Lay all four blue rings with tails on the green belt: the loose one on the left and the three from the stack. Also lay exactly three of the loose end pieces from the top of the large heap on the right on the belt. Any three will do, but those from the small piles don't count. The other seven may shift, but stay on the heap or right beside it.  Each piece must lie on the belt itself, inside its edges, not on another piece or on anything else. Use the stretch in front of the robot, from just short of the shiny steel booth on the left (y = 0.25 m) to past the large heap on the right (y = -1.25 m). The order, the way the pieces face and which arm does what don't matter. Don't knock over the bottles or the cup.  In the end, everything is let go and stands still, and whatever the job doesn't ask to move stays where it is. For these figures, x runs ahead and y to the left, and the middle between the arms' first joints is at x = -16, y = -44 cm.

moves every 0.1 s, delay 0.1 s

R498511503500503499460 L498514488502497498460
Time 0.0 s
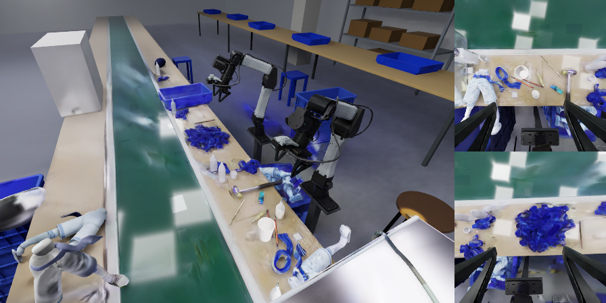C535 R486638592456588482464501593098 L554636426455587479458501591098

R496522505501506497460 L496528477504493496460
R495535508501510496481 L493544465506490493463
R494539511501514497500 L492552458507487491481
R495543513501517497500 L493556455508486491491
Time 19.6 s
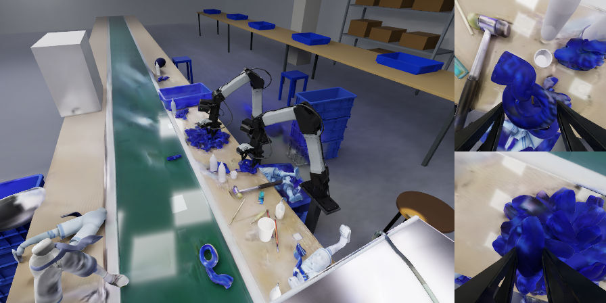C535 R471698582481596482434502575038 L525697504469592475437499578075

R439493481499514504490 L459490442499523501490
R439494481499514504490 L458488443499524502490
R440495481500515503490 L459487443499524502490
R442495481500515502490 L456488448499525502490
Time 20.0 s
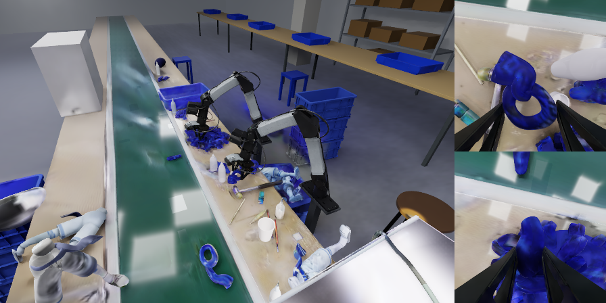C535 R451699576477596484445501584038 L511699484465592480451500587075

R443495481500515502490 L451490452500526502490
R442495481500514503490 L438491464500526503490
R442495481500514503490 L429491474500526503490
R445501481500514503490 L423490488501526504490
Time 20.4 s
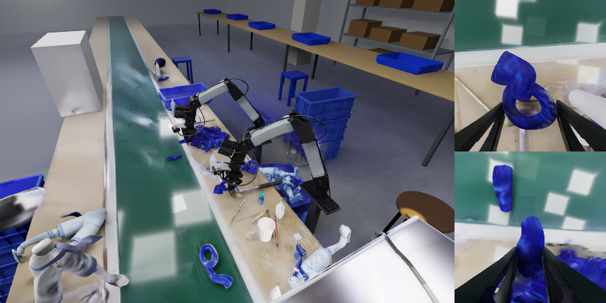C535 R433701570476596488458501591038 L494700469462592487470501595075

R448507482500515503490 L422489497501524505490
R461514485500511503490 L423492502501523506490
R470518489500507503490 L425496504501522506490
R482517492500504502490 L440506502501517506490
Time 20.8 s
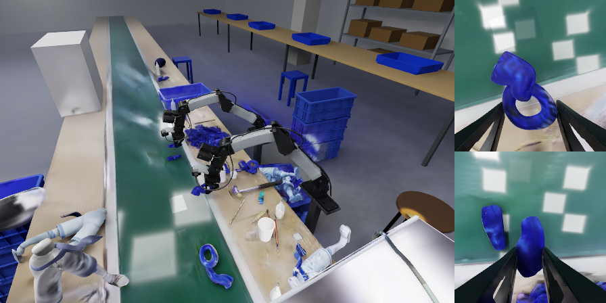C535 R420707566475596491469500595038 L470702469461592495492501600075

R486514493500502503490 L454514498502511507490
R490510494500501503490 L473514496502507505490
R491506494500500503490 L481510494502504504490
R493505495 L486503494502502504490
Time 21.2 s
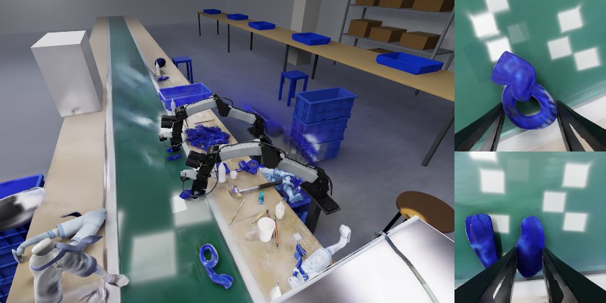C535 R417714565475596492471500596038 L460713470460592499501501600075

R493505494500499503490 L487498494502501505490
R493502494500499504490 L488495494502500505490
R495502495 L489494493502500505490
R500503497 L491494493502500504490
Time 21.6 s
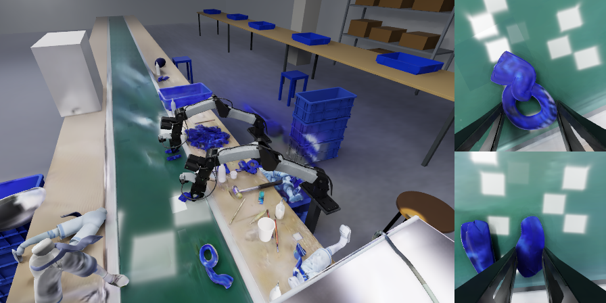C535 R415715565472596491471500596038 L459715470459591500502501600075

R501502497 L492494493502500503490
R501502497 L493494493502500503490
R501502497 L493494493501500503490
R501501497 L494494493
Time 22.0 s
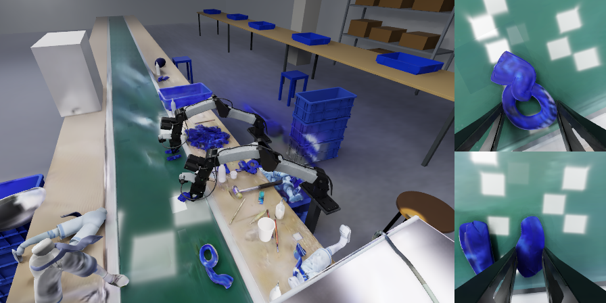C535 R415715565472596491471500596038 L458715470458591500502501600075

R501501497 L494494493
R501501497 L494494494
R501501498 L495495496
L496495499
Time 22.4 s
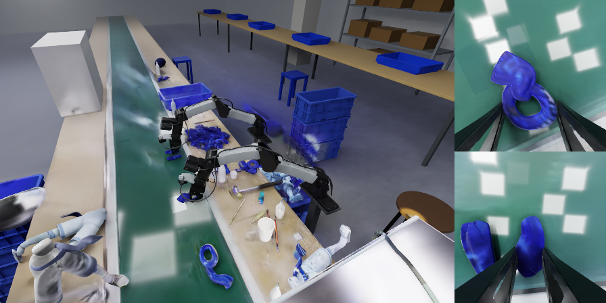C535 R415715564472596492470500595038 L458715468458591500501500600075

L498495502
L498496502
L499497502
L500497502
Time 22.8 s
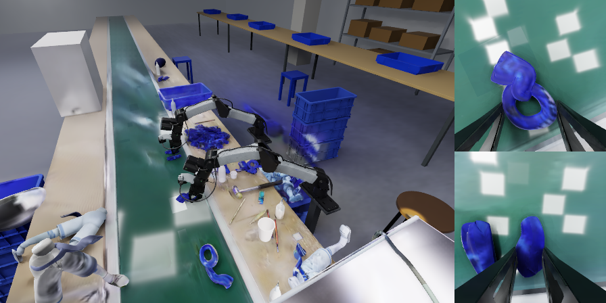C535 R415716564472596492470499595038 L457715468456590501502500600075

L500497502
L500498501
L500498501
L500498501
L500498501
L500498501
L500498500
L500498500
L500498500
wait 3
R500500500500500499520 L500498500500500500519
R500501500500500499520 L500498500500500500519
R499500500500500500517 L500498500500500500517
R497499499
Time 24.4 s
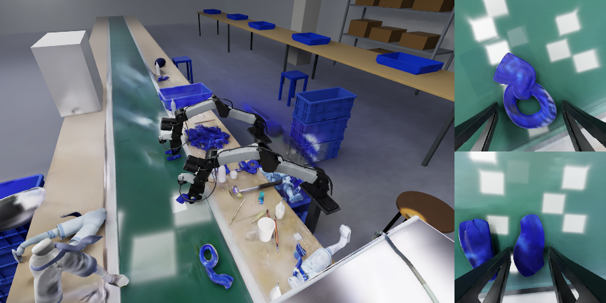C535 R416716564473596492470499595057 L457715468456590501502500600093

R498499499
R498499499
R499489499 L501484501500500501500
R500478500 L502470501501500502500
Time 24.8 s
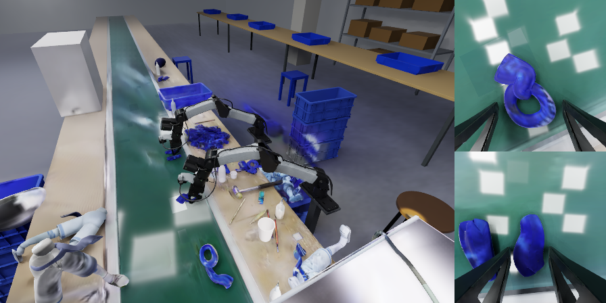C535 R416716564473596492470499595057 L457714468457590501502500600093

R500464500499500502500 L503449502501500505500
R499453500498500505500 L501429503501500509500
R505449503498502504500 L512422514501496507500
R512441506499503502500 L525430524501492501500
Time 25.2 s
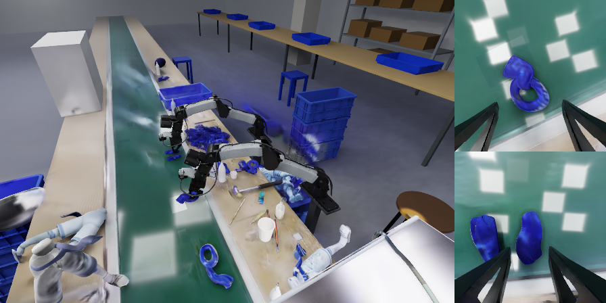C535 R419712565477597493470499595057 L459699468454589501501499600093

R518437510498514505500 L542456538501486496500
R518437513498525509500 L548478550501482495500
R531448519498534508500 L555489552501479495500
R539463521499538506500 L556490548500476497500
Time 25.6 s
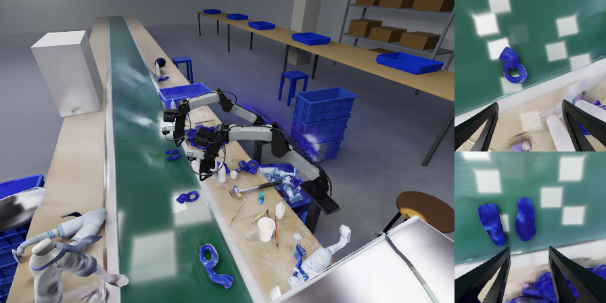C535 R425699569474597498486498599057 L474687484460592498491498600093

R546476523499539503500 L556491542500474498500
R546480524499540503500 L556491540500473499500
R545479525499541505500 L559496538500473498500
R543477524500542506500 L562501537499472498500
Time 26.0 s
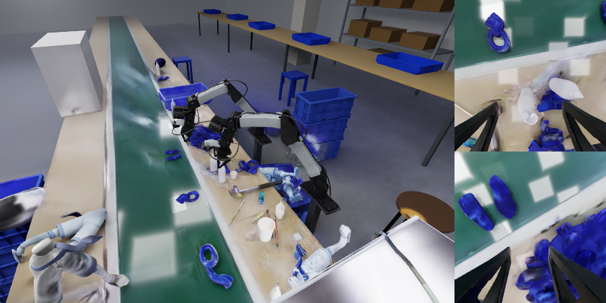C535 R441698576477597509522496597057 L493683502464593492472498596093

R543477524500542507500 L563507534499472499500
R544479525500542507500 L563510532499472499500
R546481526500541506500 L564515528499471499500
R545482525500540505500 L564518526499471500500
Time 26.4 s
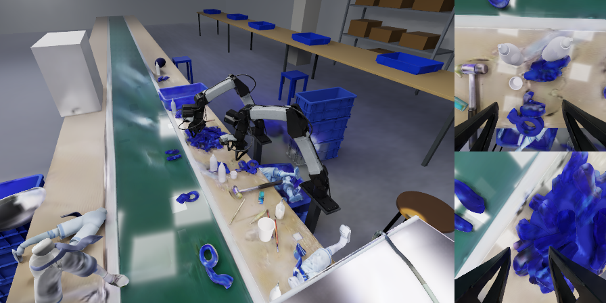C535 R455695584481596520558495582057 L514686517471595485452499588093

R540483522500536506500 L560522521499473501500
R535485519500532506500 L556523516499474501500
R528486516500526506500 L544519508499478501500
R523487513500521505500 L533515504499481502500
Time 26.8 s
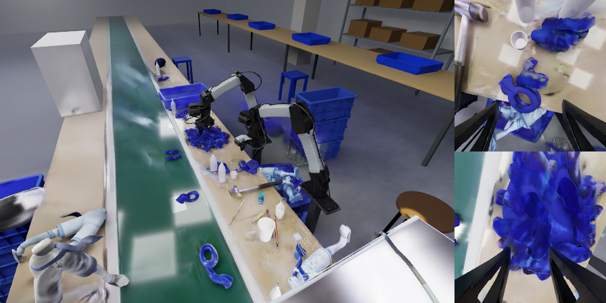C535 R465693589487596525580495560057 L533693526478595480435501576093

R516489509500515505500 L520508498499487502500
R511490507501509504500 L511504496499492502500
R508491505501506504500 L506502494498495502500
R507490505501504503500 L505501494498497501500
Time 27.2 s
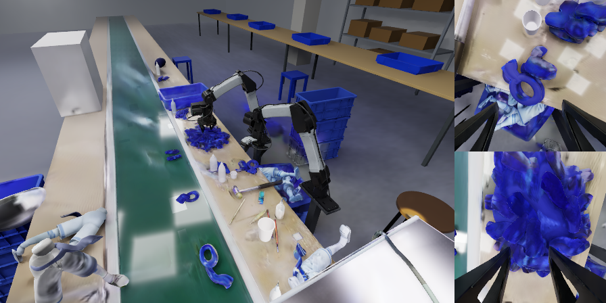C535 R467692590488596526586497552057 L536695527479595478428500569093

R507491505501503503500 L505502494498498501500
R507491504501502503500 L505502494
R505492503 L504501495
R503495502 L502500497
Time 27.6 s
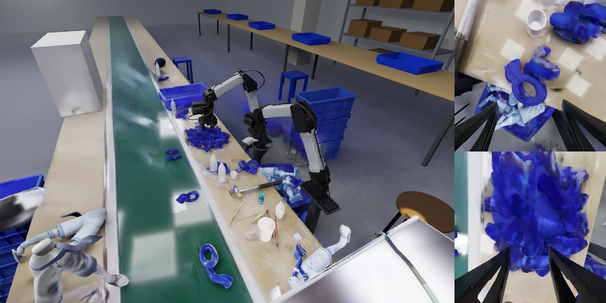C535 R468690591486595527587499550057 L538695526480595477427501568093

R502499501
hold
hold
hold
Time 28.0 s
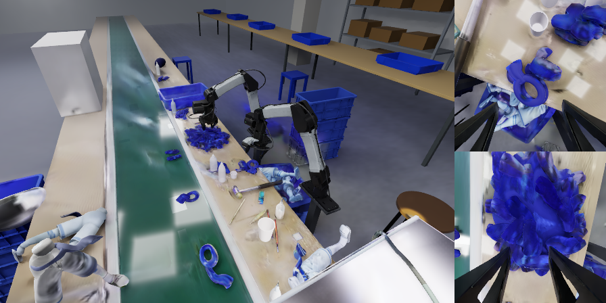C535 R469690592486595528587499549057 L538695525479595476427501568093

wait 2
R500511501500501500500 L501512500
R501523503500503500500 L501524500
R501530503 L503532499
R500532503 L503534498
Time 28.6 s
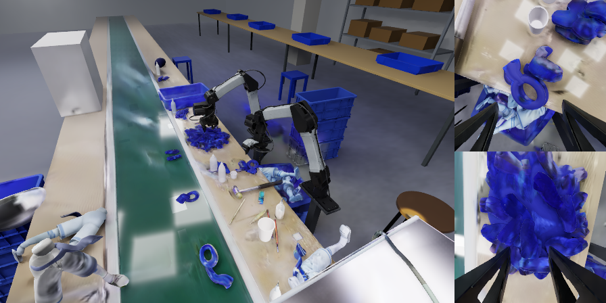C535 R470695592486595528588499548057 L538700525477595477427498568093

R499529503 L503531498498499498500
R500527503 L503529497497499498500
R499523502501501497500 L502526497497499497500
R500520503501501497500 L503525497496500496500
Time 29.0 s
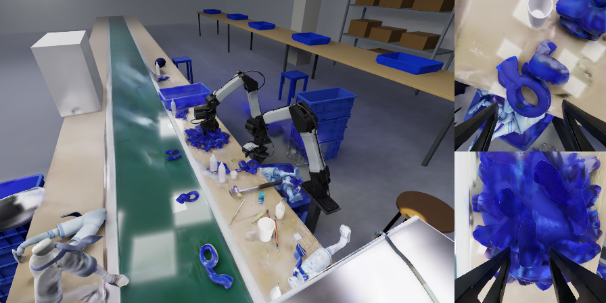C535 R470700592485595528588500548057 L538705526476595479426497568093

R499517502 L502521497496500497500
R499514502 L502519497497500497500
R499513502 L502518497497500497500
R498512502 L502516498497500497500
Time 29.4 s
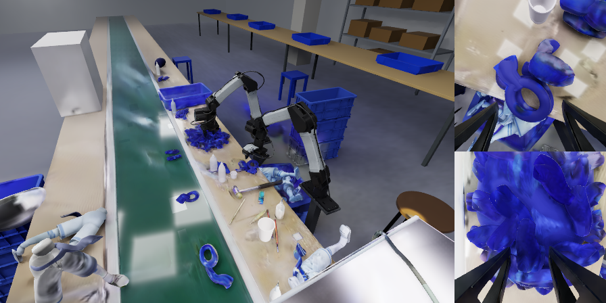C535 R470702592485595528588500548057 L538707525476595478426497568093

R499512502 L502516498497500497500
R498511502 L502516498497500497500
R498511502 L502516497497500497500
R499508502 L502513498497500497500
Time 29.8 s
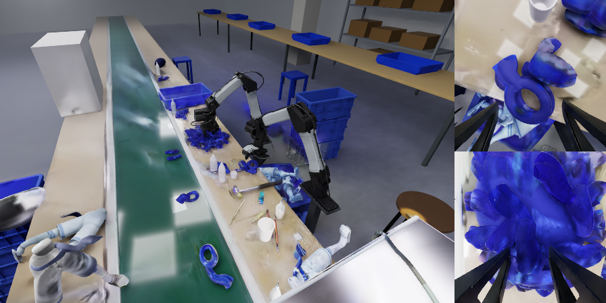C535 R470704592486595528588498548057 L538709525477595477426499568093

R499504501 L501506499
hold
L499499501
L499499501
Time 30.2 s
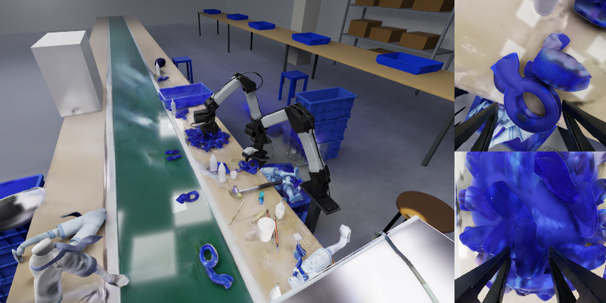C535 R470705592487595528588498548057 L538711525478595476426501568093

L499499501
L499499501
L499499501
L499499501
L499499501
L499499501
L499499501
L499499501
L499499501
L499499501
L499499501
L499499501
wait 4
R500500500500500500460 L500500500500500500460
R500500500500500500460 L500500500500500500460
R500500500500500500464 L500500500500500500460
R500500500500500500466 L500500500500500500460
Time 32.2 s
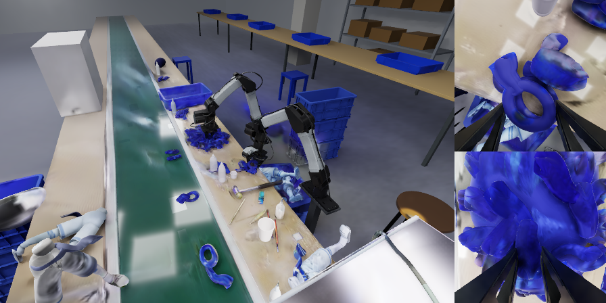C535 R470705592487595528588498548035 L538711525478595476426500568072

R500500500500500500466 L500500500500500500460
R500500500500500500466
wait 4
R499489500 L503488501
R499479499 L506476501
R492469491499495501490 L504459500
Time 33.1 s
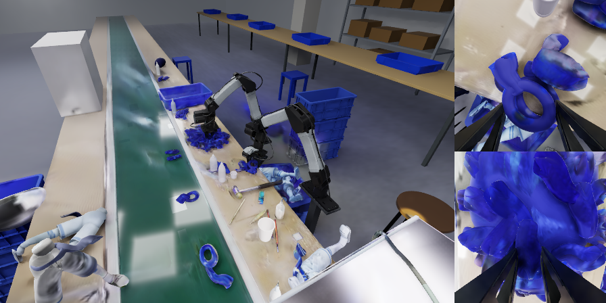C535 R471704593490595529588495548035 L539709524480594474426504568072

R481461482498490504490 L500444501503500502490
R472468469498478505490 L485448481505504504490
R469479459498468504490 L473460461506509505490
R469491451499461501490 L468478438503513503490
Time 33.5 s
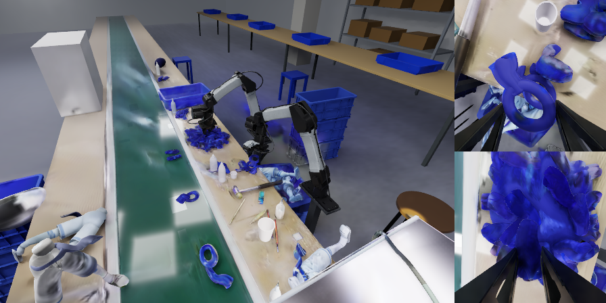C535 R465696587483595527581499558035 L536696521478595477428500569072

R468498448500458499490 L470493424498516500490
R467498446500456499490 L473499425497519498490
R467497444499455500490 L473499428497522498490
R467496443499455500490 L470498432498523498490
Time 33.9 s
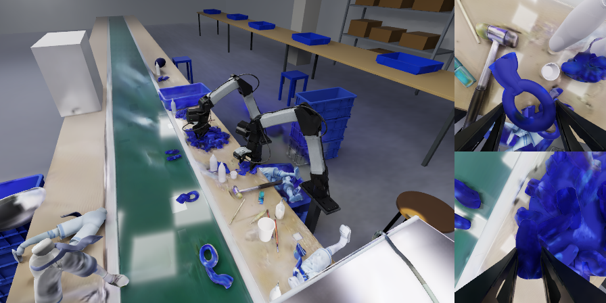C535 R454698573474595519553497585035 L522696496474594480435498576072

R468496442499455500490 L468498436498524498490
R468497441499454500490 L463499441498524498490
R469497441498454500490 L458501445498524498490
R470496440498453500490 L448502451499524499490
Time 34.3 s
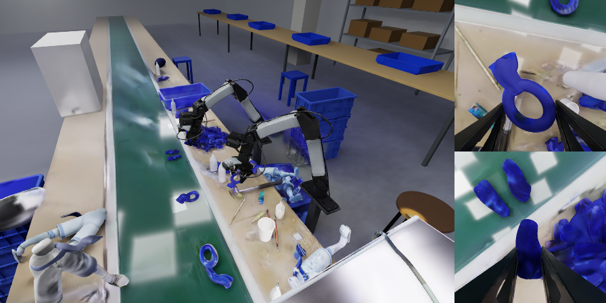C535 R443699558470595507515497599035 L509696474471594483448500585072

R472496440498453500490 L444503454500524500490
R475500442498453500490 L440502459500523500490
R477503444498453501490 L439501461500523500490
R483511452498461500490 L438503463500522500490
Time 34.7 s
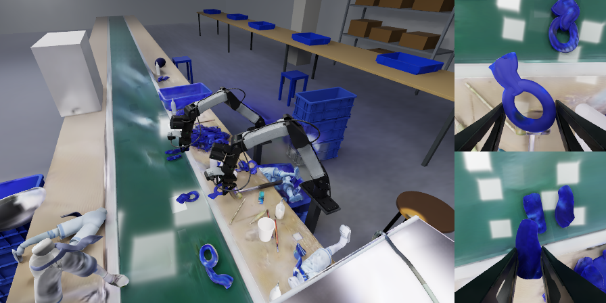C535 R432701543470595495474497597035 L488697458469594487464501593072

R487516459498469501490 L438505463501522501490
R493518467497479501490 L448516469501518502490
R497517474497486501490 L458526476501515503490
R499512478496490501490 L475530488501511501490
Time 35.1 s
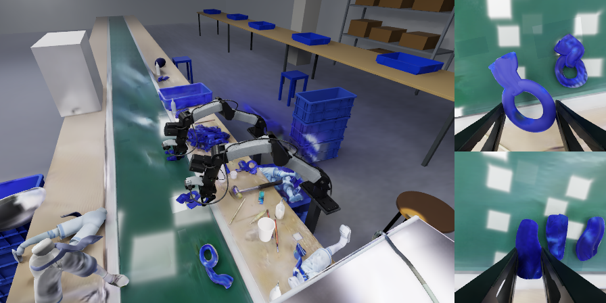C535 R428710537473596490455496589035 L469703446467594492479501598072

R499508480496493501490 L485529495502508500490
R500505482496494500490 L493521498502505500490
R501505483497494500490 L495514498502503501490
R502503483497494501490 L495508497
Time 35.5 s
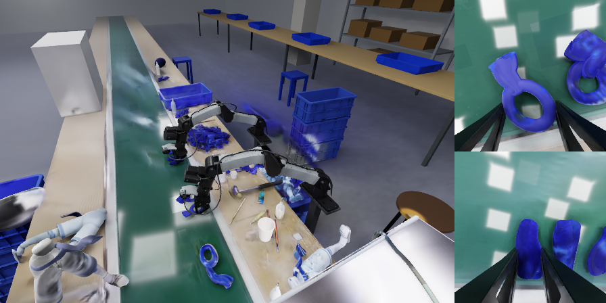C535 R427715536473596489453497588035 L466712445467594494484501599072

R502500484496495501490 L498510496
R503499485497495500490 L500510497
R507501487498495498490 L501508497
R507500487498495499490 L501505497
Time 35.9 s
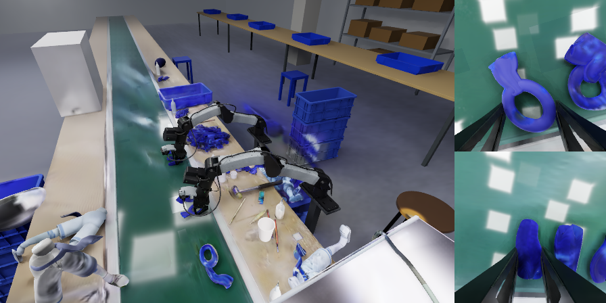C535 R426716535472595489453497588035 L465713445466594494485501599072

R506498486497495500490 L501504497
R506498487497495499490 L501504497
R508498488498495498490 L501504497
R508498488498495499490 L502505497
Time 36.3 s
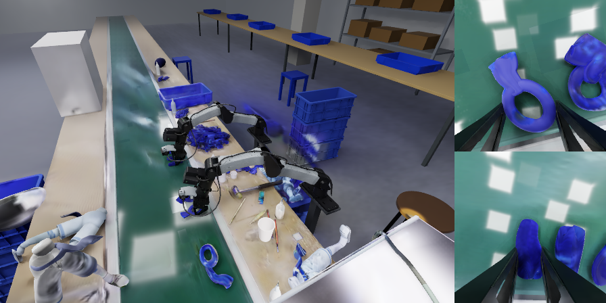C535 R426716535472595488452497588035 L465713445466594495485500599072

R506498489498496499490 L502505498
R503498493 L503505500
R500498499 L502503501
R497498502 L501501501
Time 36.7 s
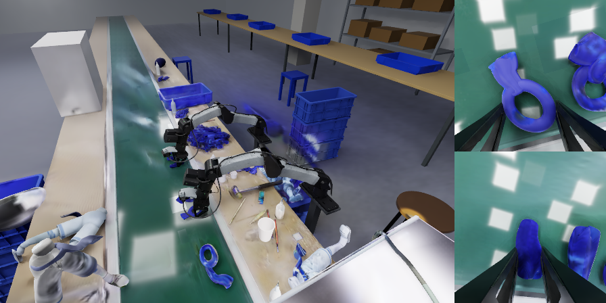C535 R428715531474595485448499586035 L465714444466594496485499599072

R496498502
R496498503
R496498503
R497499502
R497499501
R498499500
hold
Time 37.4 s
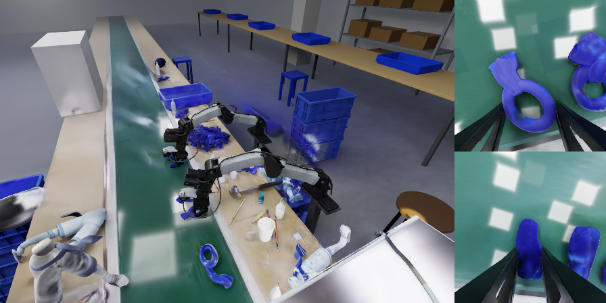C535 R428715531473595484448500586035 L465714444466594496485499599072

R500502501
R500502501
R500502501
hold
hold
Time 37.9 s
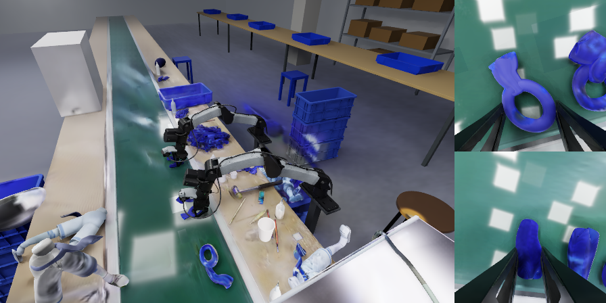C535 R428715531473595484448500586035 L465714444466594496485499599072

hold
hold
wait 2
R500500500500500500524 L500500500500500500522
R500500500500500500524 L500500500500500500522
